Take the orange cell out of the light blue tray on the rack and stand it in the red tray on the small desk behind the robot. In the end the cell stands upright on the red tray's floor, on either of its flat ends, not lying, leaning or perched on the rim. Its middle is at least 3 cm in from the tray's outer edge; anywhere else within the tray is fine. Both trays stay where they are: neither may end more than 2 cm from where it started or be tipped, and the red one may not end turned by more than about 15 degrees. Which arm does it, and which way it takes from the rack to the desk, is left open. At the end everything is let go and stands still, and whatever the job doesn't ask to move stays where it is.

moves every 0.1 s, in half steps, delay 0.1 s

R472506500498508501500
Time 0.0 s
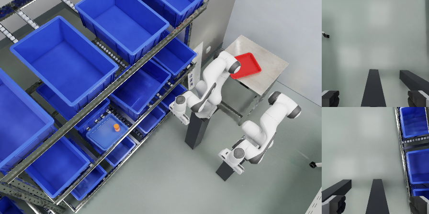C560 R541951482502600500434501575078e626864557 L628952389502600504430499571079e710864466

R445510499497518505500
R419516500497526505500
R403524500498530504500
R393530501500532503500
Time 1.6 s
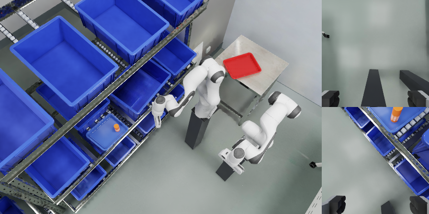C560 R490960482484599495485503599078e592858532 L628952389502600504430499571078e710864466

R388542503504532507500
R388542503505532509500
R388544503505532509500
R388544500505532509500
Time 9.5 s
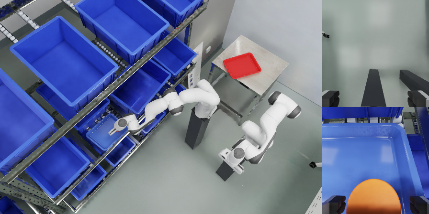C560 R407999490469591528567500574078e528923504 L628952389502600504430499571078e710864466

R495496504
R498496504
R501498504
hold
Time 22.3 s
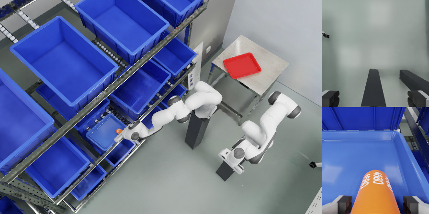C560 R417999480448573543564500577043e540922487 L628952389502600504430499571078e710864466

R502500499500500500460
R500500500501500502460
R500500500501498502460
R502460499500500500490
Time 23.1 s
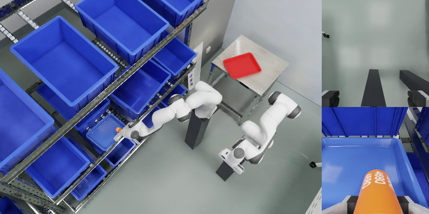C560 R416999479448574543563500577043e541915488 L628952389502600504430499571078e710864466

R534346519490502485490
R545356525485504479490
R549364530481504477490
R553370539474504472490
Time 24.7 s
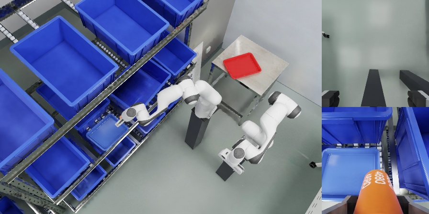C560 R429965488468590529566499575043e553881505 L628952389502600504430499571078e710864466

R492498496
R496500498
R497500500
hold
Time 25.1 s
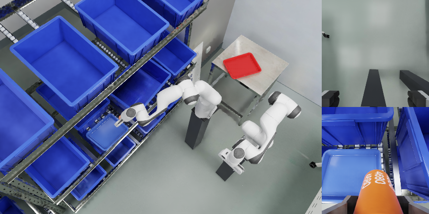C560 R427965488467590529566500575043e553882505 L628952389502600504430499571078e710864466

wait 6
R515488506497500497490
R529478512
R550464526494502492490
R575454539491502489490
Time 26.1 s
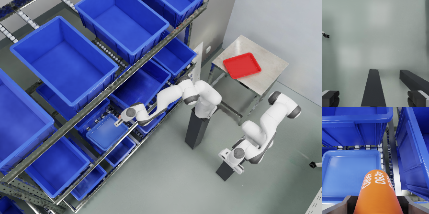C560 R427964488467590529567500574043e553881505 L628952389502600504430499571078e710864466

R595448548490502488490
R607450556490500485490
R615456560490500485490
R618464560491498484490
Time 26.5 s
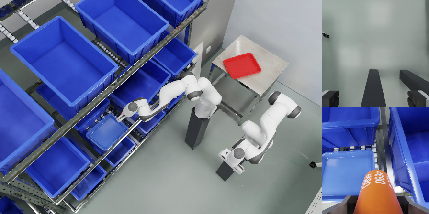C560 R434958495470592526570502572043e559875511 L628952389502600504430499571078e710864466

R617472561493496485490
R616478564494494487490
R614480564495494488490
R613484567498492488490
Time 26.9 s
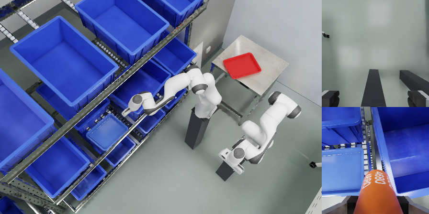C560 R446953504475594522572503570043e568867519 L628952389502600504430499571078e710864466

R612486568498492488490
R612488568499492490490
R610490569498492491490
R609492571498492491490
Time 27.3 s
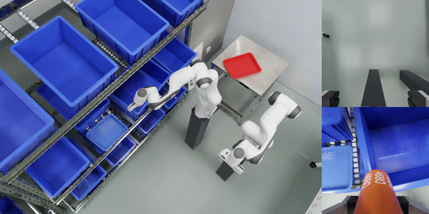C560 R457952514479596520573502568043e577862528 L628952389502600504430499571078e710864466

R607494572498492491490
R606494573498492491490
R606496573498490494490
R604496572498490494490
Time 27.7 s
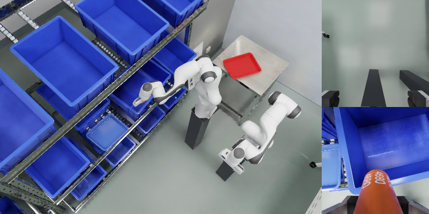C560 R469951525482597518574501567043e587859538 L628952389502600504430499571078e710864466

R604498572498490494490
R603498570498492494490
R600498570498492494490
R600498570499492496490
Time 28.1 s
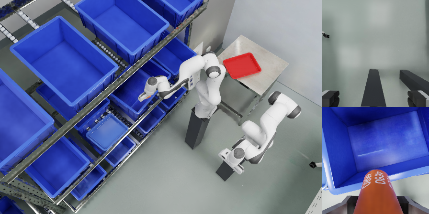C560 R479951535484597516575501566043e596858546 L628952389502600504430499571078e710864466

R599498571499492496490
R599498568499494496490
R598498570499494496490
R598498570499494496490
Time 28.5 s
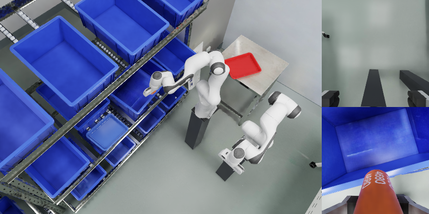C560 R489951546487598514577501564043e607859553 L628952389502600504430499571078e710864466

R596500568499494496490
R593500568500496497490
R593502568499496498490
R592502566499496498490
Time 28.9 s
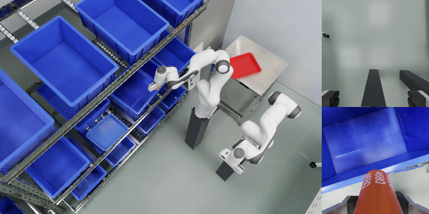C560 R499951558489599513579501561043e617862557 L628952389502600504430499571078e710864466

R591502568500496497490
R589502569500498497490
R587502566500498497490
R585502567500500497490
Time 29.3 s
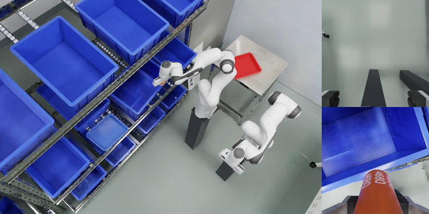C560 R509951570492599511582501557043e628865559 L628952389502600504430499571078e710864466

R584504566502500499490
R584504566502500499490
R584504563502502499490
R585504561502502499490
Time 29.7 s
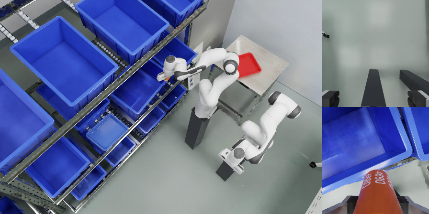C560 R520951583494599509586501551043e637868558 L628952389502600504430499571078e710864466

R584506560502502499490
R587506557502504499490
R588506554502504499490
R588506552502504499490
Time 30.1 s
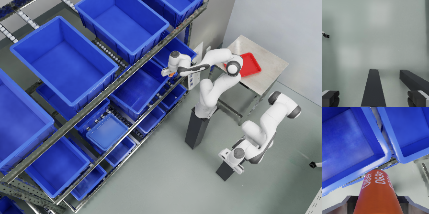C560 R529951593495600508590501545043e643871555 L628952389502600504430499571078e710864466

R591506549502506499490
R593508545502506499490
R593508542503506500490
R595508538503506500490
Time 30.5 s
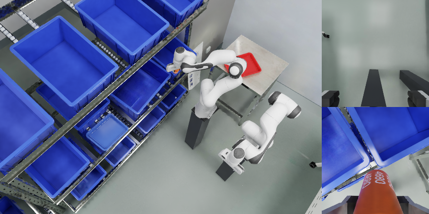C560 R540952603496600507593501536043e649874551 L628952389502600504430499571078e710864466

R595508535504508499490
R595508532504508499490
R595508530504508499490e561548454
R597508528504508499490e558548454
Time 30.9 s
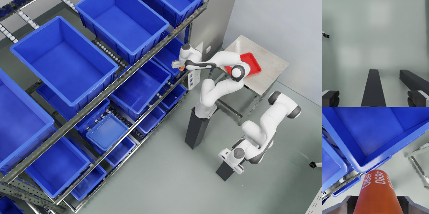C560 R555953612497600507597501525043e655877545 L628952389502600504430499571078e710864466

R594508525504510499490
R595508522504510499490
R596508521504510499490
R596508518504510499490
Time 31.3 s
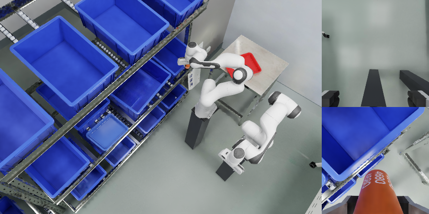C560 R568954619498600506599501514043e659880538 L628952389502600504430499571078e710864466

R596508518504510499490
R596508518504512499490
R595508520506512498490
R595508520506512498490
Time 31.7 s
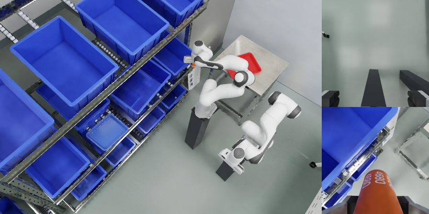C560 R583955624499600506600501502043e661883531 L628952389502600504430499571078e710864466

R595506520506510498490
R595506522506510498490
R595508522505512496490
R595508522503512497490
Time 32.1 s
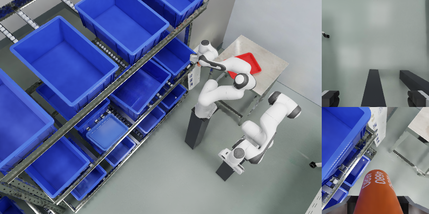C560 R595957628499600507600501491043e662884526 L628952389502600504430499571078e710864466

R592510522503512497490
R592512522505512496490
R593512521505512496490
R592514522503510495490
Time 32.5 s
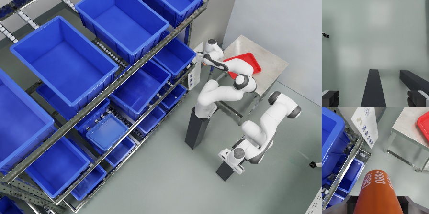C560 R609958632500600507598502479043e662886523 L628952389502600504430499571078e710864466

R590516524503510495490
R590518524503512495490
R589518525505512493490e491490495
R590520526505512493490e486486499
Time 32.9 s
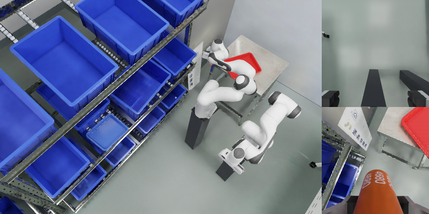C560 R623961635499600507595503468043e663887521 L628952389502600504430499571078e710864466

R592522525504512492490
R592524525502512490490
R592526525502512490490
R590528526502510490490
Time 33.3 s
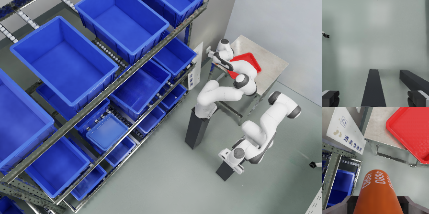C560 R639965639499600507589504455043e662886521 L628952389502600504430499571078e710864466

R588528528502510490490
R584530531502510490490
R581530534502508490490
R578532537499508490490
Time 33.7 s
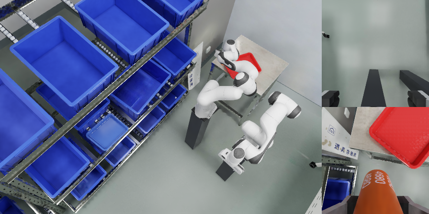C560 R652968641501600508585504447043e663886523 L628952389502600504430499571078e710864466

R575534539499508490490
R574536542499508490490
R567536543501508492490
R547526534501504492490
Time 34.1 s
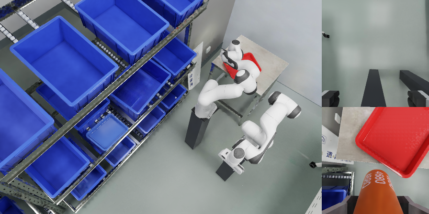C560 R666973646502600507580503440043e664887528 L628952389502600504430499571078e710864466

R534524531501502492490e505502540
R526522528501500492490e504502536
R522524526501498492490
R519522523501498492490
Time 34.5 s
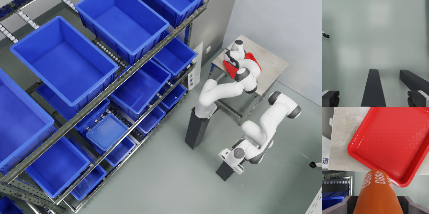C560 R673977649502600507577503436043e666888532 L628952389502600504430499571078e710864466

R512520521499498493490
R507516518499496493490
R504516517499496493490
R503516516499496493490
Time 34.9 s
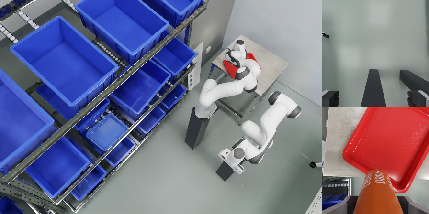C560 R678979651503600507575502434043e667889535 L628952389502600504430499571078e710864466

R503516516500496494490
R500516516500496494490
R496514514500496494490
R489512512500494494490
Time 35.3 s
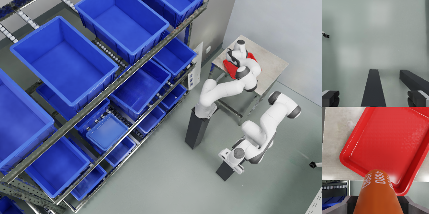C560 R680980652504600506574501433043e667890536 L628952389502600504430499571078e710864466

R486512512502494496490
R485510510502494496490
R484510509502494496490
R484510509502494496490
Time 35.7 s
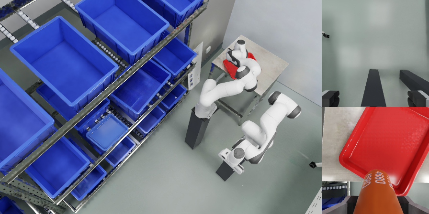C560 R681980653505600507574501433043e667890537 L628952389502600504430499571078e710864466

R482510507500494497490
R485510504
R489508499
R495506497
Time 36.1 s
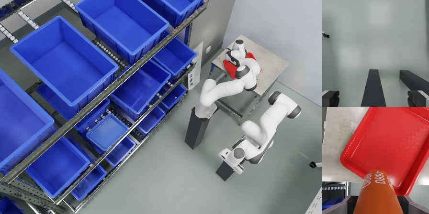C560 R679981654507600507576499435043e667890538 L628952389502600504430499571078e710864466

R497504497
hold
hold
hold
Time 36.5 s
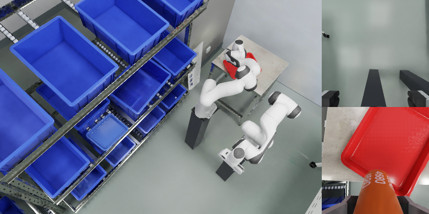C560 R678982654506600507576500435043e668891538 L628952389502600504430499571078e710864466

R502498496
R503496497
hold
hold
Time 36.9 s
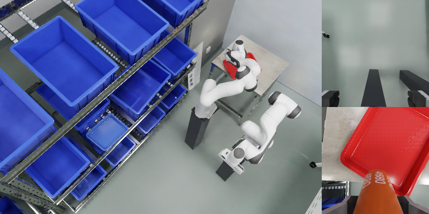C560 R679982654506600507576500435043e668891538 L628952389502600504430499571078e710864466

R497496500
R497496500
hold
hold
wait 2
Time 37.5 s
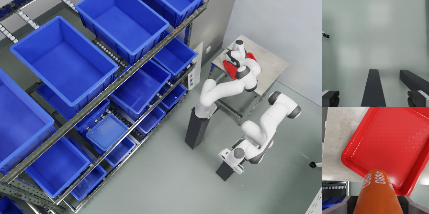C560 R679982654506600507576500435043e668892539 L628952389502600504430499571078e710864466

hold
R523514509492502506490
R546528521486506512490
R561538529482508515490
R570552543480506522490
R568560550476506528490
R568564553476506531490
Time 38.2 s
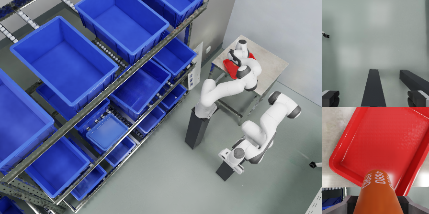C560 R687986655503600500573498432043e671896543 L628952389502600504430499571078e710864466

R565570553478506529490
R561574551479504528490
R555576547481504527490
R543578539485502523490
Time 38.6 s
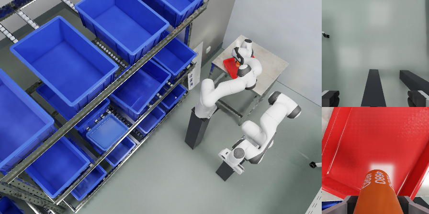C560 R698998660492599489570498429043e675908555 L628952389502600504430499571078e710864466

R531574534490502519490
R520566527492500515490
R515554521493500514490
R514540520493498511490
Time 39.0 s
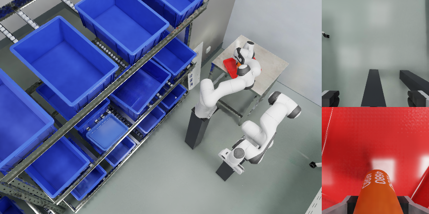C560 R702999663486598486569499427043e677918562 L628952389502600504430499571078e710864466

R511528517494498508490
R507522515495496507490
R506518513497496505490
R505514512497496505490
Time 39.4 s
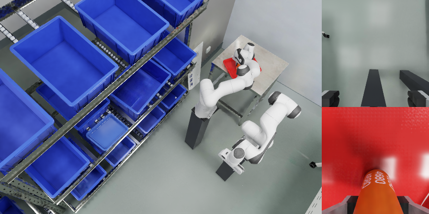C560 R703999664484598485568500427043e677922564 L628952389502600504430499571078e710864466

R503520510497496505490
R503526510497496505490
R503532510497496505490
R503532510497496505490
R503532510497496505490
R503532510498496504490
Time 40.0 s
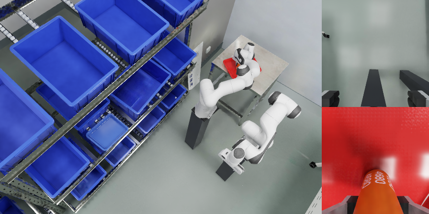C560 R703999664484597484568500427043e677922564 L628952389502600504430499571078e710864466

R503532510498496504490
R503532510498496504490
R503532510498496504490
R503532510498496504490
R503532510498496504490
R503532510498496504490
R501520504498496504490
R500506500498496504490
R500508500498496504536
R500508500498496504536
R500508500498496504535
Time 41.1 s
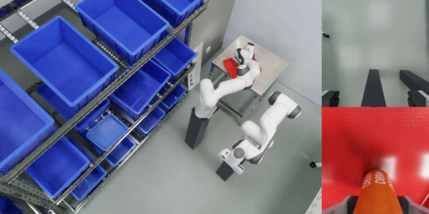C560 R703999664484597484568499427054e677922564 L628952389502600504430499571078e710864466

R501506502498496504514
R500502503
R500500506
R500498506
